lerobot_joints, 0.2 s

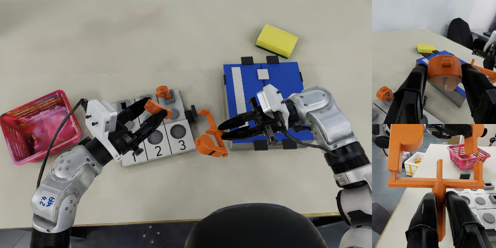R joints -60 -45 28 21 47 13 84, 286 -29 172, -20 97 -16, 98 20 -3, 14. L joints -23 47 14 -23 -65 40 -25, 323 104 208, 66 -75 -1, -73 -64 22, 30. Camera 76 54 682, 41 -2 -91, -4 -100 0
{"right_j1.pos": -60.2, "right_j2.pos": -45.0, "right_j3.pos": 28.0, "right_j4.pos": 20.8, "right_j5.pos": 47.1, "right_j6.pos": 13.1, "right_j7.pos": 84.3, "right_grip.pos": 17, "left_j1.pos": -23.0, "left_j2.pos": 46.8, "left_j3.pos": 13.5, "left_j4.pos": -23.0, "left_j5.pos": -65.0, "left_j6.pos": 40.3, "left_j7.pos": -24.7, "left_grip.pos": 36}

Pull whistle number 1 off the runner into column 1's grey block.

{"right_j1.pos": -60.2, "right_j2.pos": -45.0, "right_j3.pos": 28.0, "right_j4.pos": 20.8, "right_j5.pos": 47.1, "right_j6.pos": 13.1, "right_j7.pos": 84.3, "right_grip.pos": 0, "left_j1.pos": -23.3, "left_j2.pos": 47.2, "left_j3.pos": 14.1, "left_j4.pos": -24.2, "left_j5.pos": -66.5, "left_j6.pos": 45.6, "left_j7.pos": -11.7, "left_grip.pos": 0}
